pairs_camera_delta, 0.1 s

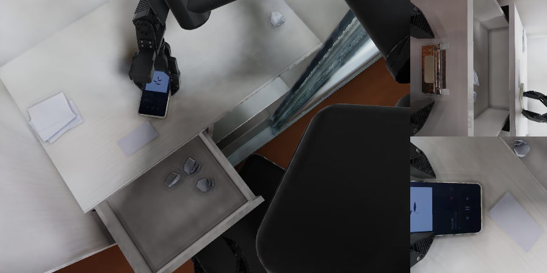R -139 -132 841, -4 53 85, -99 -14 4, 78. L 8 306 828, -56 -66 49, 80 -58 14, 90. Camera 949, 0 -23 -97

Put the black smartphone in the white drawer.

R: position x=+0 y=-1 z=-4 rotation rx=+0.0 ry=+0.1 rz=+0.0 grip=-14 | L: position x=+0 y=+0 z=+0 grip=+1
